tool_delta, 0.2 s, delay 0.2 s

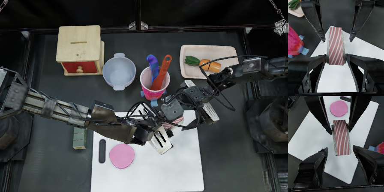R 120 804 282, -63 68 -37, -50 1 87, 56. L 75 797 259, 52 79 33, 52 2 -86, 36. Camera 909, 1 91 41, 100 -1 0

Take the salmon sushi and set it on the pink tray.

R502501501499501500458 L500500500500500500464
